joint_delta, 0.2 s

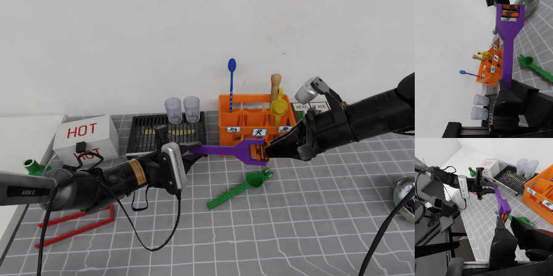R joints 10 87 -60 59 59 -66, 298 -79 233, 15 77 -62, 77 -48 -41, 23. L joints -14 103 -35 47 -55 36, 355 72 161, 59 -77 -26, -53 -12 -84, 18. Camera 11 35 589, 66 2 -75, 0 -100 -3

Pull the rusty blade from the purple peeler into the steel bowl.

R513504514507469496499 L500500500500500500482
